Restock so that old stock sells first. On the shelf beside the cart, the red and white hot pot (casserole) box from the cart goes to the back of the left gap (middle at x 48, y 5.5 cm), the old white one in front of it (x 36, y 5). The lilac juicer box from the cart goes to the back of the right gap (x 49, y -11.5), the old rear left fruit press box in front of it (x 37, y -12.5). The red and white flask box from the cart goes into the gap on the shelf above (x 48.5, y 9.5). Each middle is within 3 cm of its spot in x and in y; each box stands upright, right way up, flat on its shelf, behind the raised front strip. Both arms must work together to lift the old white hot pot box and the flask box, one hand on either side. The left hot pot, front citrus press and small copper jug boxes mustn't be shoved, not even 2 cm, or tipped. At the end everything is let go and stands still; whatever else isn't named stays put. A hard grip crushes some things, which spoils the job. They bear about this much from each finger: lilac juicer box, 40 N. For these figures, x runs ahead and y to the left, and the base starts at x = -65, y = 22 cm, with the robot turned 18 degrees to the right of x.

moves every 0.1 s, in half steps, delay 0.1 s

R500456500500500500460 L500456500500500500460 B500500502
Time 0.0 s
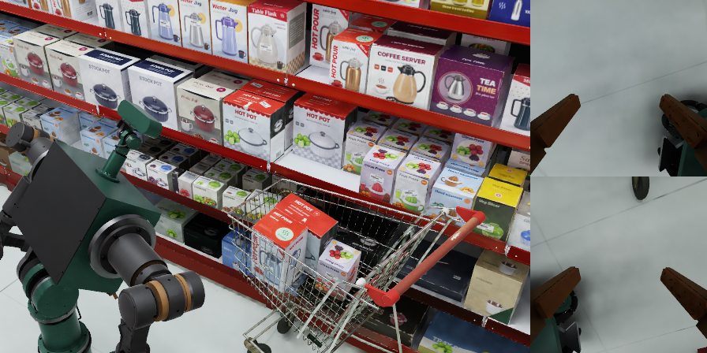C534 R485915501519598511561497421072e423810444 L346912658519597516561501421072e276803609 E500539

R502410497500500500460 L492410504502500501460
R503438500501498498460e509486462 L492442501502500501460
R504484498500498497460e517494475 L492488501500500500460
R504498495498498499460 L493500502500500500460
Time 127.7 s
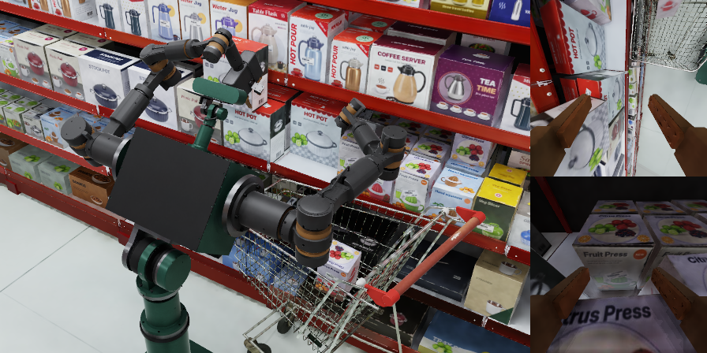C534 R591764719550546573582499443055e580720593 L486721689530590533450544426051e406690701 E500530

R481506479498502501500
R481506479
R479504480500502500500
R481504479
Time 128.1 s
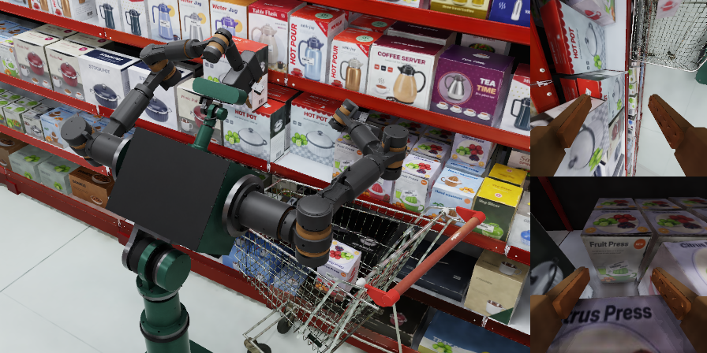C534 R587764716551547572582499442055e581719592 L486721689530590533450544426051e406690701 E500530

R481506479500502500500
R483506482
R482504483498502501500
R479504483499504503500
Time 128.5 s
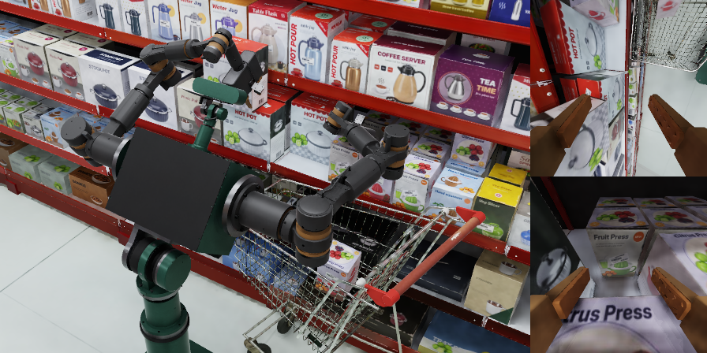C534 R583764711553547571581499441055e582718591 L486721689530590533450544426051e406690701 E500530

R477506484
R476506482
R476504482500502500500
R476504482
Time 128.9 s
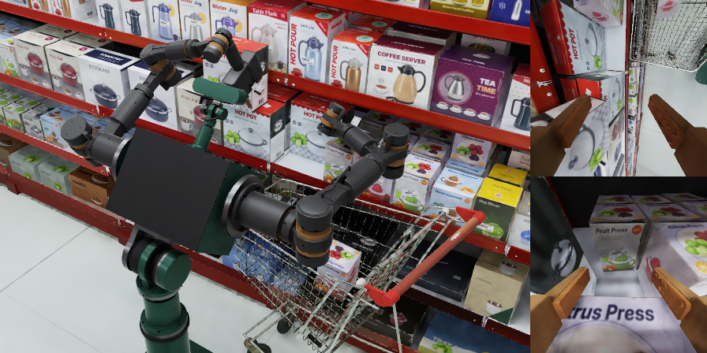C534 R579764707554547570579500439055e582717591 L486721688530590533450544426051e406690701 E500530

R477506487
R488492493
R497478499
R489462469
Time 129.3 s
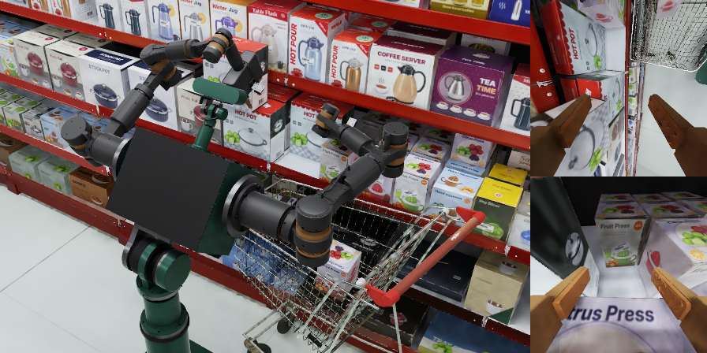C534 R575764705554547570579500439055e582716591 L486721688530590533450544426051e406690701 E500530

R478452438
R471442423
R467440418
R468438416
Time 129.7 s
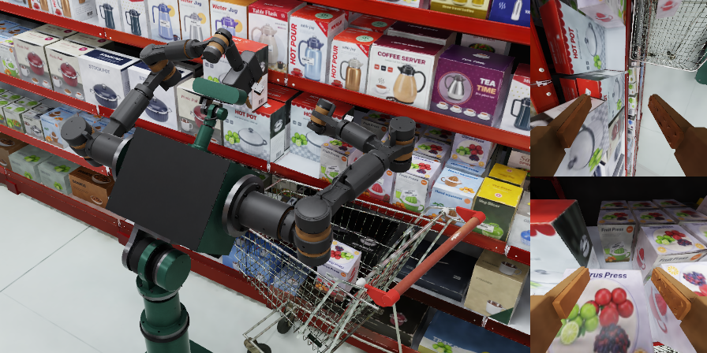C534 R569754691554548569579499439055e586707585 L485721689530590533450544426051e406690701 E500530

R468438416
R472446430
R477456441
R489476469
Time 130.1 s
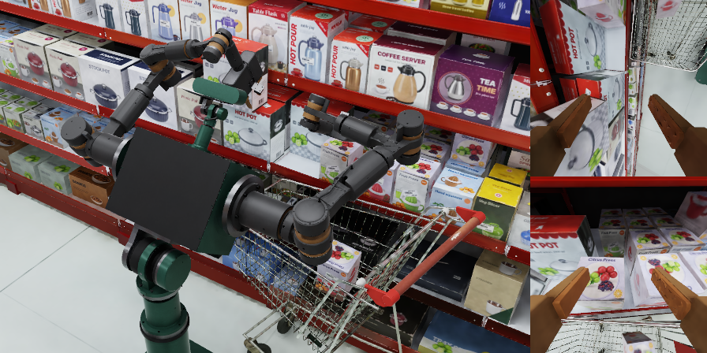C534 R563742675554548569579499439055e588698579 L486721689530590533450544426051e406690701 E500530

R497492495
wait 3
R502502499499500498500e498500504
R503504501495500496500e497500502
R503508501489496495500e498498501
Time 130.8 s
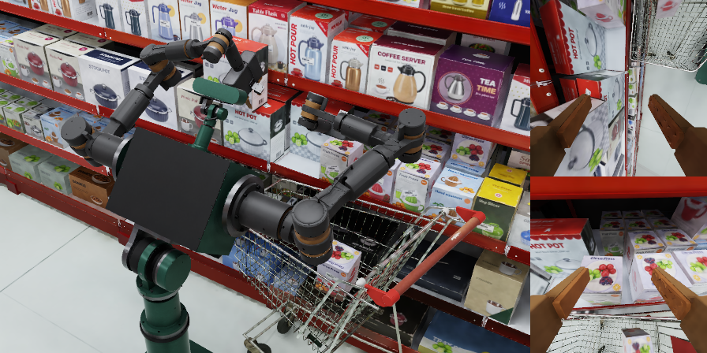C534 R562740672554548569579499439055e588696577 L486721689530590533450544426051e406690701 E500530

R504514499486494493500e499498498
R506516498483492492500e499498498
R507518500479490490500e501496497
R509520499477488487500e501496497
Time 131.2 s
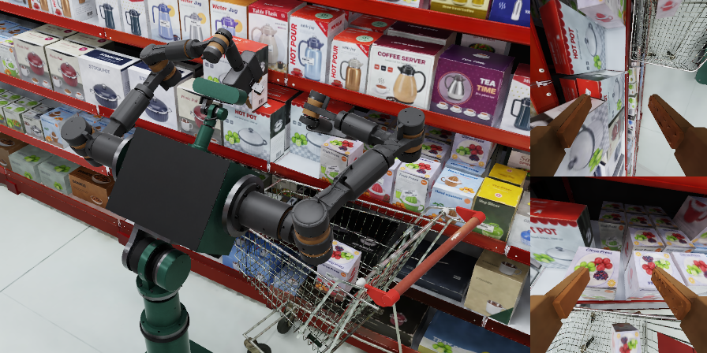C534 R562742672553552567582489443055e588695577 L486721689530590533450544426051e406690701 E500530

R511522498474484486500e501494497
R511524498472482487500e501494494
R511524498472482487500e499494496
R509524496469480487500e499494498
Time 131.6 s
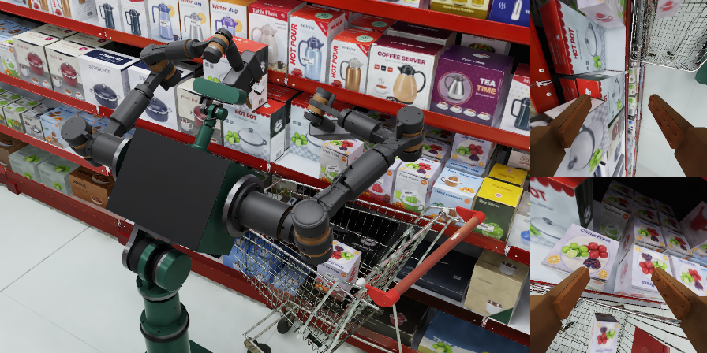C534 R564748671551560562586469460055e588694577 L486721689530590533450544426051e406690701 E500530

R511522498468476488500e499494496
R509522499469474490500e499492496
R511520498471474488500e498492497
R511518498471474488500e498492497
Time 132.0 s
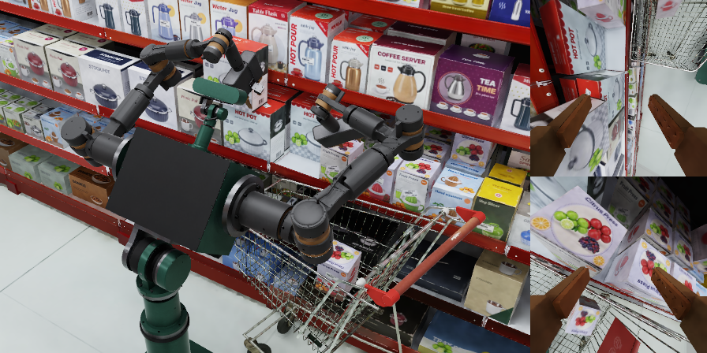C534 R566752671546569556588455483055e588693576 L486721689530590533450544426051e406690701 E500530

R509518499472472490500e498492497
R507514500476470492500e499492496
R506510501478470493500e501494494
R507508503478472493500e498494497
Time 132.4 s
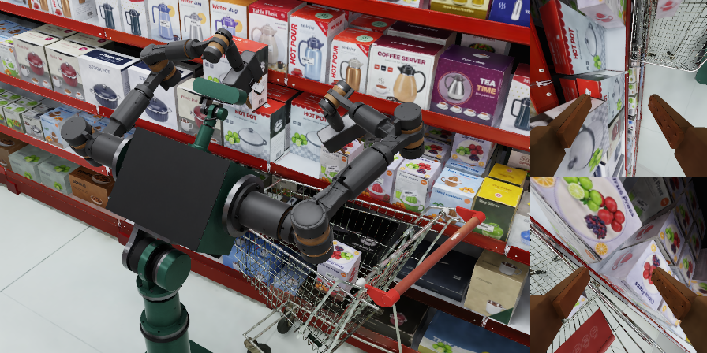C534 R567756670539577550584448516055e588691574 L486721689530590533450544426051e406690701 E500530

R507508503479472494500e498492497
R508504504482470495500e499492496
R506502506485472496500e501494494
R504500507488474496500e499494496
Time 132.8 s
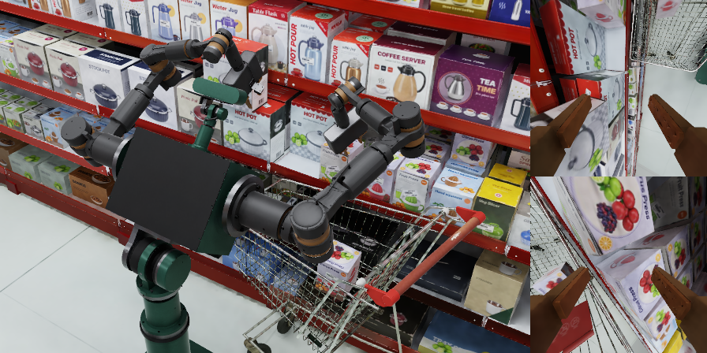C534 R568757671532582547576448540055e588689573 L486721689530590533450544426051e406690701 E500530

R506498506491474497500e499494496
R506496506491478497500e499494496
R506496506493480497500e499496498
R504496507496482498500e501496497
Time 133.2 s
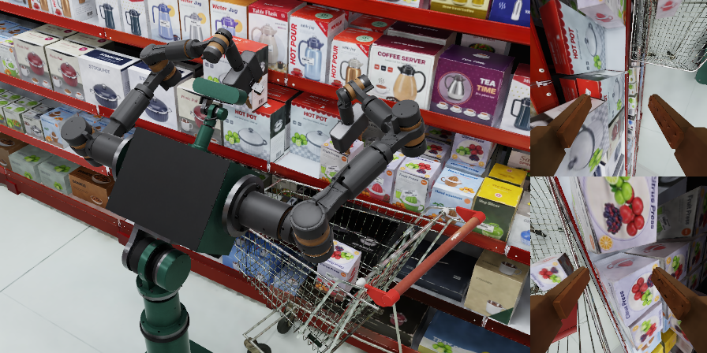C534 R569756672524586546563450559055e587688572 L486721689530590533450544426051e406690701 E500530

R504496507496484498500e499496498
R505498504496488498500e499498498
R502498503497492499500e500498500
Re500498500
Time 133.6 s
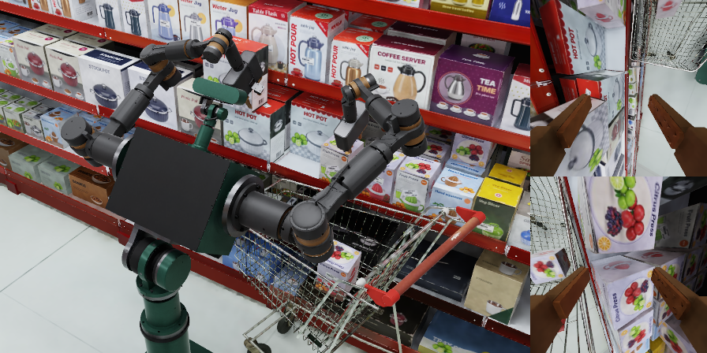C534 R570755673521586546556451567055e587687572 L486721689530590533450544426051e406690701 E500530

Re500500500
hold
hold
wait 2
R507512503500500500469
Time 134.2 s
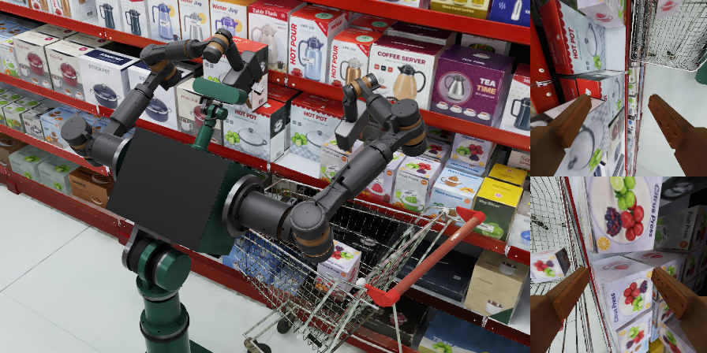C534 R570755673520587546555451568055e587687572 L486721689530590533450544426051e406690701 E500530

R511522505500500500469
R512528507499500498478
R510528508499498498490
R510526508
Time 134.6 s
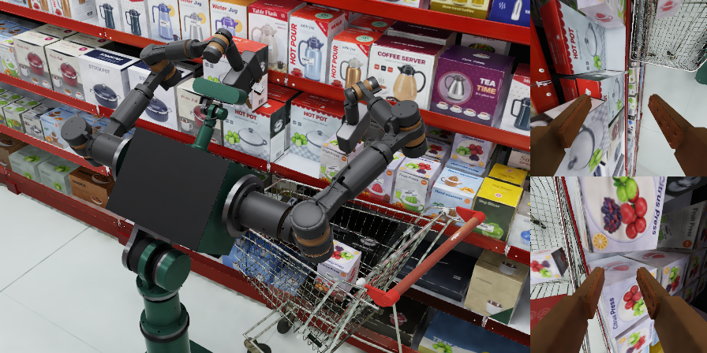C534 R572759675520586546555451568028e588689573 L486721689530590533450544426051e406690701 E500530

R512526507
R512526507
R508526509
R507526510
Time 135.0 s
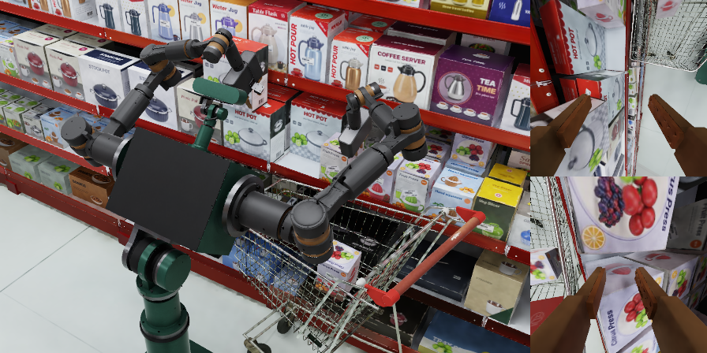C534 R574764676520586546555451568026e589692574 L486721689530590533450544426051e406690701 E500530

R507526510
R508526512
R508528512
R506524508
